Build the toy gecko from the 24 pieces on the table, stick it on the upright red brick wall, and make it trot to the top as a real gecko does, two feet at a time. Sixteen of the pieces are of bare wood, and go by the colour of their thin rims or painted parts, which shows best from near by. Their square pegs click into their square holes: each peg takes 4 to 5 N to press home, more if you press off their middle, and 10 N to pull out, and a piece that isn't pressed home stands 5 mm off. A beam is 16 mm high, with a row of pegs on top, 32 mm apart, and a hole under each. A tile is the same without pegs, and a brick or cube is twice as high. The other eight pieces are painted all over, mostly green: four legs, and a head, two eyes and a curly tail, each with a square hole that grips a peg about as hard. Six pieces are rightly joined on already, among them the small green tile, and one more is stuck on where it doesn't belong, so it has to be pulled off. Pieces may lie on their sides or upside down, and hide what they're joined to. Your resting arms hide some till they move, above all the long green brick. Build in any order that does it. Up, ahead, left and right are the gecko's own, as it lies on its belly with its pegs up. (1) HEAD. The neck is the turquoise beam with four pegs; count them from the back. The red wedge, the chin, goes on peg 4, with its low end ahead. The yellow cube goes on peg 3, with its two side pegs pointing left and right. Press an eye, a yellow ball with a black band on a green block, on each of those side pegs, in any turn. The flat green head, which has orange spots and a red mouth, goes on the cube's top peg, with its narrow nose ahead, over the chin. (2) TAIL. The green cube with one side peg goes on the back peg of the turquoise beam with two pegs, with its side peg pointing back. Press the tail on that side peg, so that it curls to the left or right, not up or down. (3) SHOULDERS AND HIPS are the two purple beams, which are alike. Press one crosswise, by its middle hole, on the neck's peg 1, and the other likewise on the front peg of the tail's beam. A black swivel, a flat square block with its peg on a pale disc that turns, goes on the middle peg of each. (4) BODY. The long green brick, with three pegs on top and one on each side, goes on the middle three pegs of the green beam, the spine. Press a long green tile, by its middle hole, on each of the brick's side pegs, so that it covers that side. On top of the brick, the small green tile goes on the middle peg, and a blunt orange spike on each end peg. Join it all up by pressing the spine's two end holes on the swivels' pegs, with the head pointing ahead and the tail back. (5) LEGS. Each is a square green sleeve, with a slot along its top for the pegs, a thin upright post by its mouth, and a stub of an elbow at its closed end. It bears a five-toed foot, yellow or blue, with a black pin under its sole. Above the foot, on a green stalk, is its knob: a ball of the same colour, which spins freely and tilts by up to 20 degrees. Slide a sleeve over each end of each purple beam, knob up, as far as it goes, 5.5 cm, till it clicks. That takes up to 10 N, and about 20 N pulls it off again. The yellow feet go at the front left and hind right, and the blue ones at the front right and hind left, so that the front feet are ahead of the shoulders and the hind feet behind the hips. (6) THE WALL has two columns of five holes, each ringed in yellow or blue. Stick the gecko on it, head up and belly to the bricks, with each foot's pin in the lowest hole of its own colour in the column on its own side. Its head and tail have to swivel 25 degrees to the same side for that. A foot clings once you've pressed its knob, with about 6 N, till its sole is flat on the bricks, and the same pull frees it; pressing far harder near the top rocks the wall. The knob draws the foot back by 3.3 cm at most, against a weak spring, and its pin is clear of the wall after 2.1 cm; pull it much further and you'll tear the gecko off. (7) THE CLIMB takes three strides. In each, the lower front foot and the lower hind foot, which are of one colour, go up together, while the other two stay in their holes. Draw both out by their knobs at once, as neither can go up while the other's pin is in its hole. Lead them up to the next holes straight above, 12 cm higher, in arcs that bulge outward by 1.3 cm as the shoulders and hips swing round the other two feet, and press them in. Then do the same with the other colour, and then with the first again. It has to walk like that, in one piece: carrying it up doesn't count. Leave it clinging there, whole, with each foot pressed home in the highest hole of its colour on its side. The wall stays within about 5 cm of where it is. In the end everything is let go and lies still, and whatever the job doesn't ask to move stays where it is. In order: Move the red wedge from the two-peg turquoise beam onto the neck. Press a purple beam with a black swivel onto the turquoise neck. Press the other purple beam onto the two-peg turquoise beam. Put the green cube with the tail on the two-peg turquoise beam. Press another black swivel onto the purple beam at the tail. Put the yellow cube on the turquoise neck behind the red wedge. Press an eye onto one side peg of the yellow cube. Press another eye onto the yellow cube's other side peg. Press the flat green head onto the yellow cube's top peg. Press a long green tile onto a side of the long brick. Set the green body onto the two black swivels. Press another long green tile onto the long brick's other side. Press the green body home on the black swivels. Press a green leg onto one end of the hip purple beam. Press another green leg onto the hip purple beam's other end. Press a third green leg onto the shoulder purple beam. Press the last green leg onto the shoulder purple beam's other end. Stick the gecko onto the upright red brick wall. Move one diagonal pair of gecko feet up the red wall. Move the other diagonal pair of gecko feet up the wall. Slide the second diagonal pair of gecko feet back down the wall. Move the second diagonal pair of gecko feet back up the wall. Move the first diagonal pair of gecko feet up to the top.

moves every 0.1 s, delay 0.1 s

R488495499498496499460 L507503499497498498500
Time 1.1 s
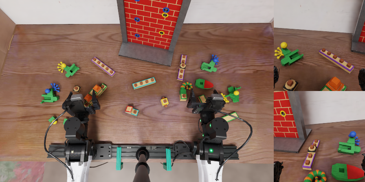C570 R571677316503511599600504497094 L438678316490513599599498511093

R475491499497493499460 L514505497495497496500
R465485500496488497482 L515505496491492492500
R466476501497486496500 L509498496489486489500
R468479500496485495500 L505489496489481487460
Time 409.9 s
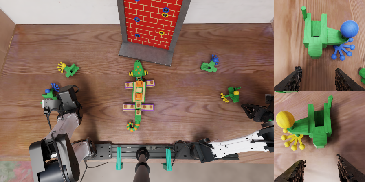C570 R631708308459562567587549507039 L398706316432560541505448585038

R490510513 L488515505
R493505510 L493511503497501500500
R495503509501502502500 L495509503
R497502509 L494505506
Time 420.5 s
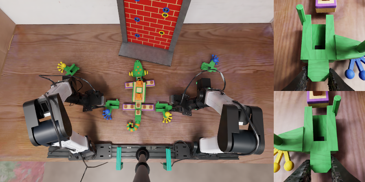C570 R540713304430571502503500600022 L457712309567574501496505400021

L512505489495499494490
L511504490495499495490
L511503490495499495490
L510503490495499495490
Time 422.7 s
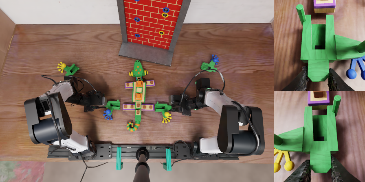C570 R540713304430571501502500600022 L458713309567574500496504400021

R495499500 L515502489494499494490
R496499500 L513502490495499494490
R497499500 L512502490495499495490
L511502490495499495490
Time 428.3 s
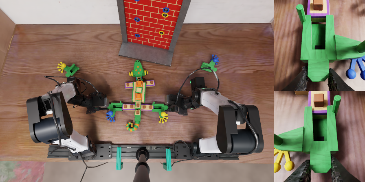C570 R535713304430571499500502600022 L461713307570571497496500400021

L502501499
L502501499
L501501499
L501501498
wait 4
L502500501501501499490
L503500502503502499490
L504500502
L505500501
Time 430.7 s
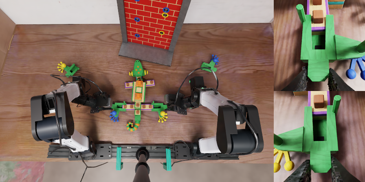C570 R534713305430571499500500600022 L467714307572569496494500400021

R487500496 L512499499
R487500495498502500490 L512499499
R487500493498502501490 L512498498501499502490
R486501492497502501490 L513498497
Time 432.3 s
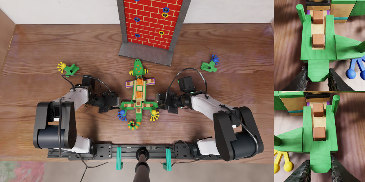C570 R524713307431572503501497600022 L476713308571570499498501400021

R488491490496497508490 L510492494501503494490
R490493490496498507490 L507494495501503496490
R493495490496498506490 L505496495501503497490
R495497490496499504490 L503497495501502498490
R497499490495500503490 L501499496502502500490
R499501489495500502490 L499500497502502501490
R499501490495500502490 L500500496
R498500491496500502490 L500500496
R498500491496500502490 L500500496
R498500491496500502490 L500500496
R498500491496500502490 L499500496
R498500491496500502490 L499500496
R498500491497500502490 L500500498
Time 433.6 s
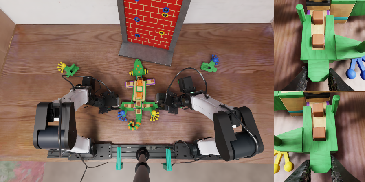C570 R524713307431572502502499600022 L476713307571570499498501400022

R499500492497500502490
R499500493497500502490
R498500493497499502490 L499500498
R498500493 L499500498
R498500494
R498500494
R498500494
R498500494
R498500494
R499501495
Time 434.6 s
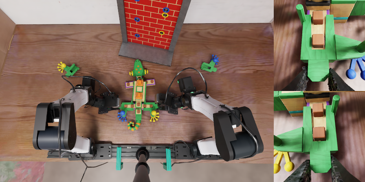C570 R524713306430572501502500600022 L476713307571570499497502400022

R499501495
R499500495
R499500495
R499500496
R499500496
R499500496
R499500496
R499500496
R499500496
R499500497
R499500497
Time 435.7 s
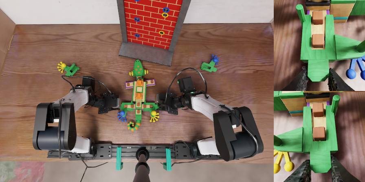C570 R524713306430572501502500600022 L475713307571571499496502400022

R499500497
R499500497
R499500498
R499500498
R499500498
R499500498
R499500498
R499500498
R499500498
R500499499500500500490 L502500500
R500499500 L503500500499498500490
R491491501502497505490 L512493498499500494490
R482483501503495511490 L521487496498501488490
R473474501504493516490 L528480494498502483490
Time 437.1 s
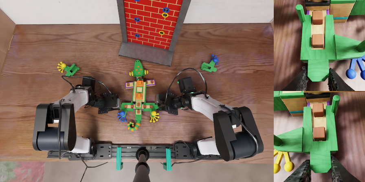C570 R524713306430571501502501600022 L475713307571571499496503400022

R465466500505490521490 L535472492497504477490
R466466499505490521490 L535473492497504478490
R466466499504490520490 L536473493497504478490
R473473499503492515490 L530479494497503482490
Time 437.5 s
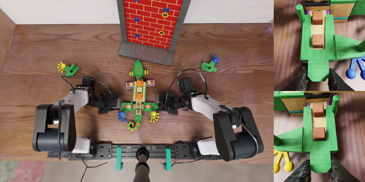C570 R524713306429571502502500600022 L476713307570571500496504400022

R478479500502494512490 L524484495497502485490
R482483500501495509490 L521488496497501488490
R482483500501495509490 L521488496497501488490
R485486500501496507490 L518491497497500490490
R488489500500497505490 L515493497497500492490
R490491500500498504490 L513494497497500493490
R492493500500498502490 L511496498497499495490
R494495500500499501490 L509498498497499496490
R496497501499500500490 L507499499497499497490
R498499501499500498490 L505501499497498499490
R498499501 L505501499498498499490
R498499501 L505501499497498499490
R498499501 L505501499497498499490
R498499501 L505501499497498499490
R498499501 L505501499497498499490
R498499501 L505501499497498499490
R498499501 L505501499497498499490
R498499501 L505501499497498499490
R498499501 L505501499497498499490
R498499501 L505501499497498499490
R498499501 L505501499497498499490
R498499501 L505501499497498499490
R498499501 L505501499497498499490
R500499501500500499490 L503501499498498499490
R503500502501499499490 L500501498499497499490
R507503501500500497490 L496504499499497502490
R512507501499502494490 L492507500499496505490
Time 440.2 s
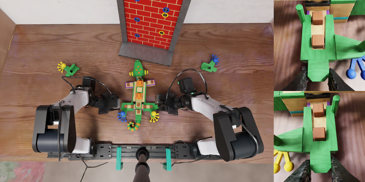C570 R524713305429571501501500600022 L476713306570571500496504400021

R515510501499503491490 L487509502499496507490
R519513501499504489490 L483511503499495510490
R519513502499504489490 L484511504499496510490
R519513502499504489490 L484511504499496509490
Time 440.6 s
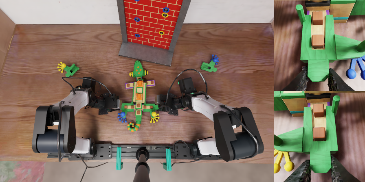C570 R524713305429571500501500600022 L476713306570571500496504400021

R519513503499504489490 L484511504500496509490
R515510504500503491490 L487509504500496507490
R512508504501503492490 L490507504500497506490
R510507505501502494490 L492505504500497504490
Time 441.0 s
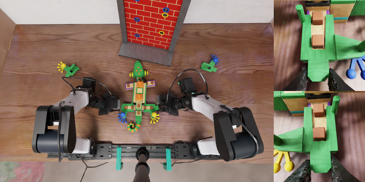C570 R524713304429570500500501600022 L476713305571571500496504400021

R506503505502501496490 L496502504500497502490
R501500506502500499490 L500500503500498499490
R502500505 L499500503
R502500506 L498500503
R502500505 L498500504
R502500506 L498500504
R502500505 L498500504
R502500505 L498500504
R502500505 L498500504
R502500506 L499500503
R502500506 L499500503
R502500505 L499500503
R502500505 L499500503
R502500506 L499500503
R502500506 L499500503
R502500506 L499500503
R502500505 L499500502
R502500505 L499500502
R502500505 L499500502
R502500505502501499518 L499500502499498500518
R502500505502501499518 L499500502499498500518
R502501505502501498511 L499500500498498500511
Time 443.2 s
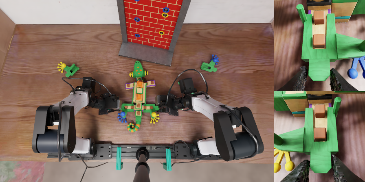C570 R524713304428570499500501600032 L476713306570571501495506400032

R503502506502501497500 L501499498496498499500
R504502506502501497500 L502498497495498499500
R504502506502501497500 L502498497495498498500
R504501506502502497500 L503497497495497498500
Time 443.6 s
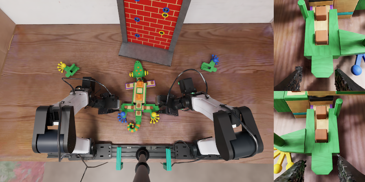C570 R524713304428569498499502600038 L475714307569572502495508400037

R504501507502502496500 L503497497495497498500
R516490506502502496500 L490485496495497498500
R528478506502502496500 L478473496494497498500
R531468523510502498500 L470467505501495499500
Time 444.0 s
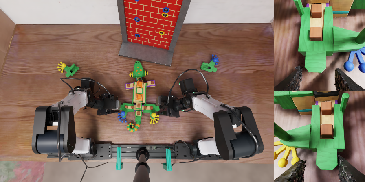C570 R527712300428570494501509600038 L473713304569572499496502400037

R527463540518501499500 L468467517509493500500
R524468540518501498500 L470472514509493501500
R525474541517502497500 L470477513507491501500
R527477543516503496500 L469481515507489501500
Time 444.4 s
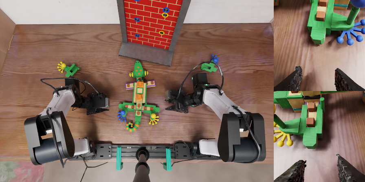C570 R535703307427569501505504600038 L461706306568573508505507400037

R530479545515504496500 L466482516507487502500
R523486534511503496500 L476484513505490501500
R525489532510502495500 L476485514505489500500
R529489534510503495500 L472485515505488500500
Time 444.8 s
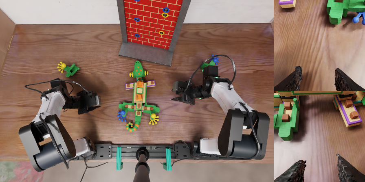C570 R542698317427568512510493599038 L451703310563574522516515402037

R535488540511504495500 L465484518505485500500
R527490531509503495500 L474485515504489500500
R528491530509503495500 L474487516505489500500
R533491531509503494500 L471489518505488500500
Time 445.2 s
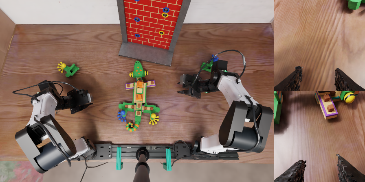C570 R550696326428567519514487598038 L441701313558575533527521406037

R539490536510505494500 L464488520506485500500
R531492528508503494500 L474490516503488498500
R532492526508503494500 L476491515503488496500
R536493528508503494500 L473491518504486496500
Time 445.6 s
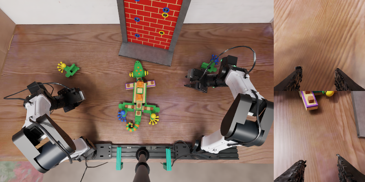C570 R559694334430566526518481596038 L430701318549575545535531412037

R543493532509505493500 L467490521505484496500
R533494525507503493500 L477490517503487494500
R534494523507503493500 L479491517503486493500
R538495524507504493500 L476492520504485493500
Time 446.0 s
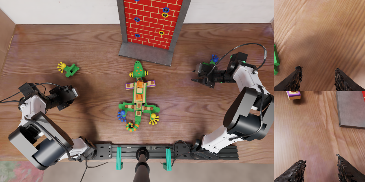C570 R569693342432566534522474594038 L418701323539573556544539419037

R546496527508505493500 L472493521505483493500
R536496521506504493500 L481494516503486491500
R537497519506504493500 L484494515503486491500
R540498519506504492500 L483497518504485491500
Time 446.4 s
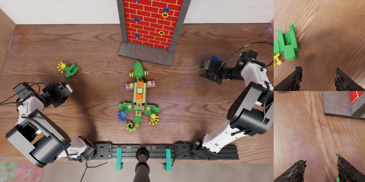C570 R579693347435565540525469592038 L410700328529570565551547428037

R548499521507505492500 L480500519504484491500
R538499516505504493500 L490505510500486488500
R539501514506504492500 L496510507499487487500
R543503513507505491500 L497512509500486489500
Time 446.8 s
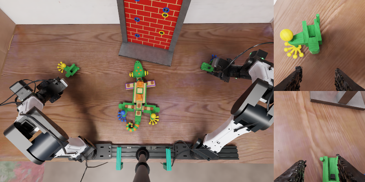C570 R590694351439564546529464589038 L402698335519564575557555439037

R550505513507506491500 L497515511500486489500
R541503511505505492500 L501515506497488488500
R535507508505504491500 L508518508496492487500
R531509505506504491500 L510518510496495488500
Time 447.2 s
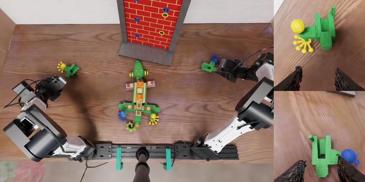C570 R601697353443564553532458585038 L397700339511560580562558448037

R531512502505505492500 L511519511496496489500
R527515497502505494500 L511518509496496489500
R517515496499503496500 L510513506496497490500
R510516497498502496500 L510510502496497490500
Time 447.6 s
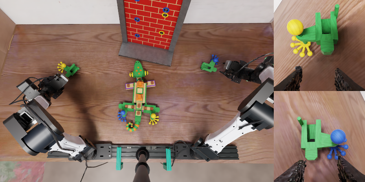C570 R609699354449562559533450580038 L398704343510560580564557449037

R507515499498502496500 L509507501496498491500
R507516499498502497500 L509506501497498491500
R507516499497502497500 L508506501497498492500
R506516499497502497500 L508506501497498492500
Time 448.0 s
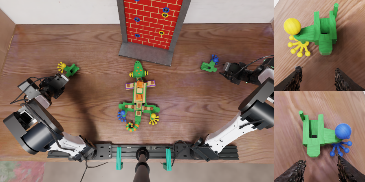C570 R609702354449562560532450580038 L398705343510560579565556449037

R506515499498502497500 L509506501497498492500
R506515499498502497500 L509505501497499491500
R506513498497502497500 L509505501497499491500
R506509499497502497500 L508505501497499492500
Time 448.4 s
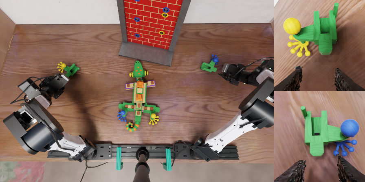C570 R609705354449562560532449580038 L398705343510560579565556449037

R507507499498502497500 L508505501498499492500
R507506499498502497500 L508505501498499492500
R507506499498502497500 L509505501497499492500
R507506499497502497500 L509505501497499492500
R507506499497502497500 L508505501498499492500
R507506499497502497500 L508505501498499492500
R507506499498502497500 L509505500497499491500
R507506499498502497500 L509505501497499492500
R507506499498502497500 L508505501498499492500
R507506499498502497500 L508505501498499492500
R507506499498502497500 L508505501498499492500
R507505499498502497500 L509505501497499492500
R506505499498502497500 L509505500497499492500
R505505499497501497500 L508503501498499492500
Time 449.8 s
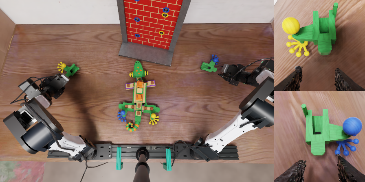C570 R610706354450562560532449580038 L398705343510561579566555449037

R505505499497501498500 L506502501498499493500
R505504499498501498500 L506503501498499493500
R505502500499501498500 L506502501499499494500
R505501500499501497500 L506502501499499494500
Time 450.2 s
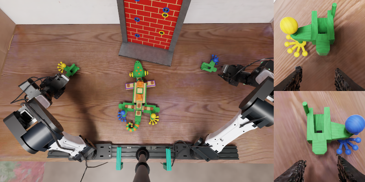C570 R610707354450563559532450580038 L399706343511561578567554449037

R505501500498501498500 L506501501499499494500
R505501500498501498500 L506502501499499494500
R505501500499501497500 L506502501499500494500
R506500501499501497500 L506502501499500494500
R505500500499501497500 L506502501499500494500
R505500500499501497500 L506501501499500495500
R505500500499501497500 L506501501499500495500
R505500500499501497500 L506501501499500495500
R505500500499501497500 L506501501499500495500
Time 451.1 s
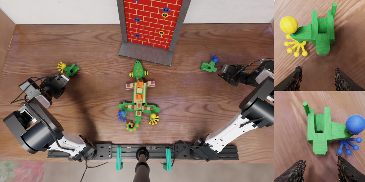C570 R610707354450563559532450581038 L399706343511561578567554449037

R505500500 L506501501499500495500
R504499500 L506501501499500495500
R503498501 L505500502500500496500
R502498501 L503499502
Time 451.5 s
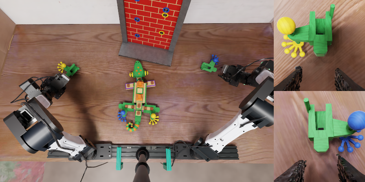C570 R610708353451565559532451581038 L400706342512562578569552449037

R502497501 L502499501
R502497501
R502497501
R498502507 L502504507
R495508512501501499500 L504508513
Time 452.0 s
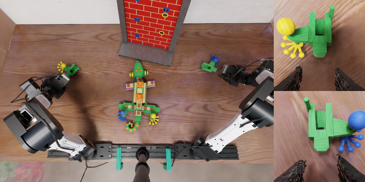C570 R611708354452565559532450581038 L400706343512561578569551449037

R491513514 L504511517
R485518511497501503500 L501509517
R483518507495501505500 L497504514
R485515505495501504500 L494501514
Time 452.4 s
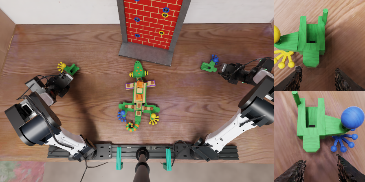C570 R611709358454564562531446579038 L403711346516562577570548447037

R488512504496501503500 L493500514
R488511504497500503500 L493501514
R488511503497500503500 L494501512
R489510501497500503500 L494500512
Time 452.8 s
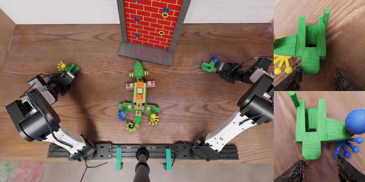C570 R610711359454564561532447579038 L404713349516561577570549447037

R490508500497500503500 L495502512
R491507500497500502500 L495503511
R491507500498500502500 L495503508
R491507500498500502500 L494499507
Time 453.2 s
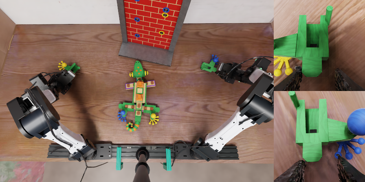C570 R609712360454564561532448579038 L404714351515561577570549447037

R491506500498500503500 L494497506
R491506500498499502500 L494496506
R492505500498499502500 L494496506
R492505501498499502500 L494496506
R492505501498499502500 L494496506
R492505501498499502500 L494496506
